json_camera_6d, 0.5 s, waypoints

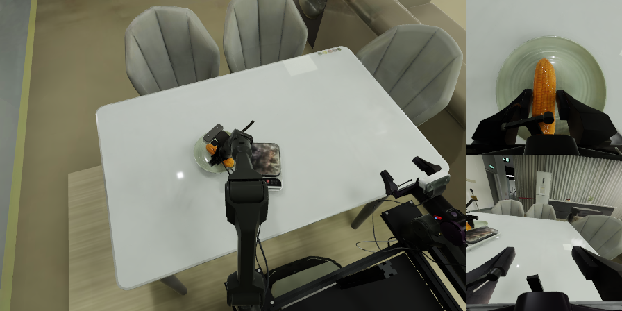R 529 39 861, -34 -72 61, 93 -36 9, 98. L -51 -4 1040, -34 20 92, 69 -61 39, 39. Camera 925, 0 -51 -86
{"right": {"position": [0.529, 0.039, 0.861], "rotation": [-0.151, -0.599, -0.787, 0.929, -0.358, 0.094], "gripper": 0.098}, "left": {"position": [-0.051, -0.004, 1.040], "rotation": [-0.640, -0.765, -0.068, 0.689, -0.611, 0.390], "gripper": 0.039}}

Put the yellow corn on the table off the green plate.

{"right": {"position": [0.529, 0.039, 0.861], "rotation": [-0.151, -0.598, -0.787, 0.929, -0.358, 0.093], "gripper": 0.098}, "left": {"position": [-0.054, -0.003, 1.042], "rotation": [-0.642, -0.764, -0.069, 0.688, -0.613, 0.390], "gripper": 0.028}}
